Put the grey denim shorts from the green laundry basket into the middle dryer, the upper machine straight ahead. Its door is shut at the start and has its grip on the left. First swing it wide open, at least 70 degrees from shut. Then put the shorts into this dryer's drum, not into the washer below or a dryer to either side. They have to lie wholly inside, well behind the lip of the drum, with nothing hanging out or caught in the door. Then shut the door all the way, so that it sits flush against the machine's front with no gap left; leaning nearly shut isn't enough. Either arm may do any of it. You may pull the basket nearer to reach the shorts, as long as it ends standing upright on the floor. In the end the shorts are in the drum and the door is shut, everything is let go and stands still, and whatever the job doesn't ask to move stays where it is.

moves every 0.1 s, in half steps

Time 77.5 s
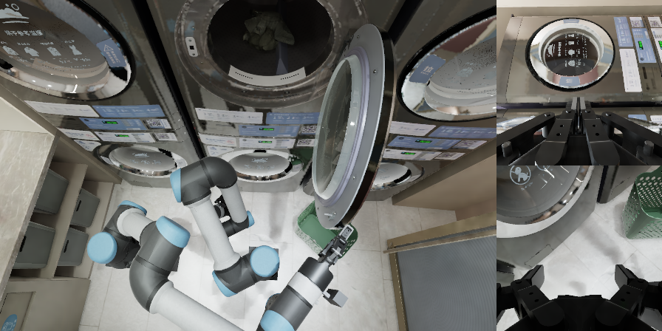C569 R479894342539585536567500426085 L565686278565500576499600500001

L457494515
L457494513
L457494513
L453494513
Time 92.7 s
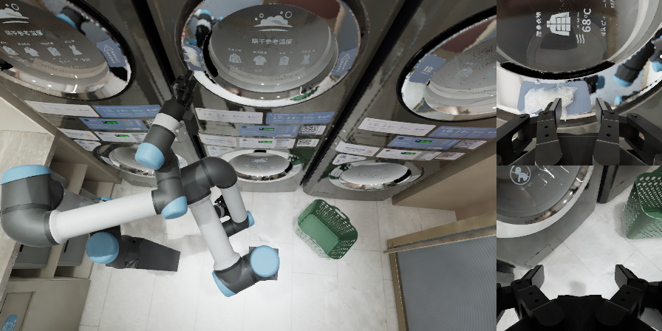C569 R479894342539585536567500426085 L457683395534501594500600500047

L488472467500500500540
L488468467500500500531
L488464467500500500518
L487462465500500500505
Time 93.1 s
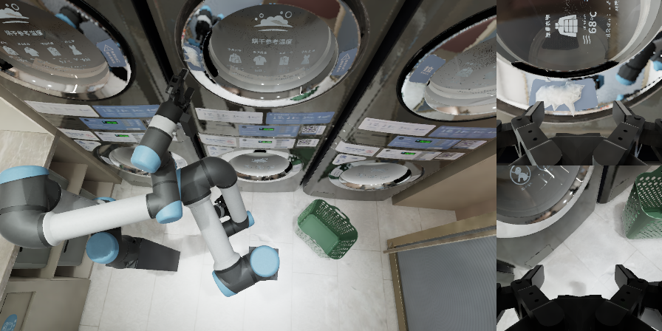C569 R479894342539585536567500426085 L455680392534501594499600500083

L485460465
L488464469
L490472477
L493482484
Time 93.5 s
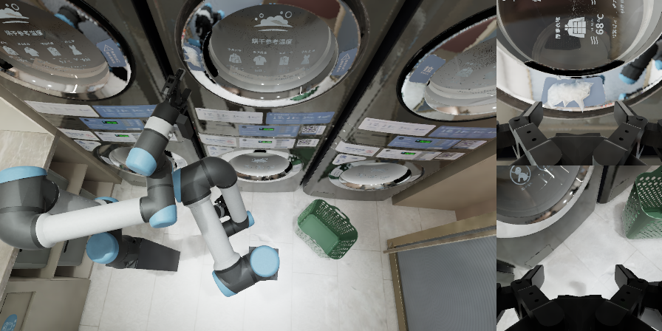C569 R479894342539585536567500426085 L454676388534501594499600499085

L495488490
L496492494
L496494494
L496496496
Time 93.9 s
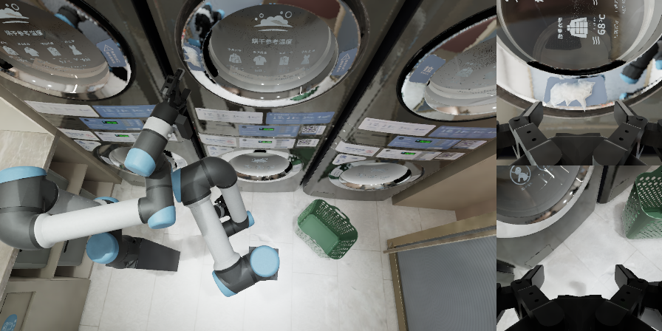C569 R479894342539585536567500426085 L454675388534501594499600499085

L498496496
hold
hold
hold
